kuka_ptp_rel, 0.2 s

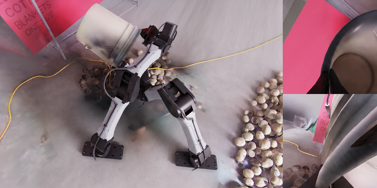R joints 43 133 76 70 -23 -13, 398 233 195, 39 90 19, 85 -43 30, 6. L joints -28 140 137 -29 -76 113, 577 109 286, 63 76 -13, -67 46 -58, 5. Camera -124 42 848, 49 3 -87, 10 -100 2

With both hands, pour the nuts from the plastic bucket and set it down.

R: PTP_REL {A1 -0.03, A2 -1.64, A3 -0.91, A4 -2.41, A5 0.56, A6 -2.36}
R: GRIP(0.0)
L: PTP_REL {A1 -0.42, A2 -1.19, A3 0.52, A4 -3.28, A5 1.83, A6 -2.57}
L: GRIP(0.0)
